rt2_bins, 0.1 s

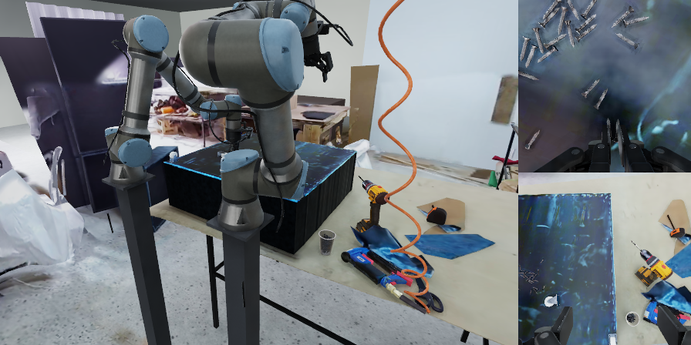R 373 -369 674, 48 -1 -88, 0 -100 0, 87. L 409 44 264, 0 0 -100, -89 -46 0, 12. Camera -662 -834 769, 77 52 -38, 56 -83 0

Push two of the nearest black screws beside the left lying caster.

0 128 128 128 128 128 128 0 127 128 129 128 128 128 255
